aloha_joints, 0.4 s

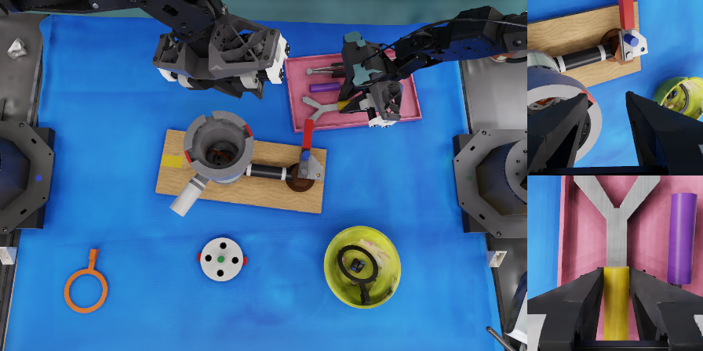R joints -42 7 49 60 29 -103, 155 -172 19, -10 48 -87, 98 18 -1, 16. L joints 14 4 0 -10 63 -61, 76 15 236, -6 -39 -92, -20 -90 40, 25. Camera -129 7 668, 21 -3 -98, 1 -100 3
[0.239, 0.076, 0.003, -0.172, 1.104, -1.072, 0.37, -0.727, 0.117, 0.852, 1.040, 0.509, -1.803, 0.24]

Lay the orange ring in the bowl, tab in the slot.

[0.222, 0.044, 0.043, -0.170, 1.127, -0.946, 0.37, -0.727, 0.116, 0.852, 1.039, 0.510, -1.803, 0.00]
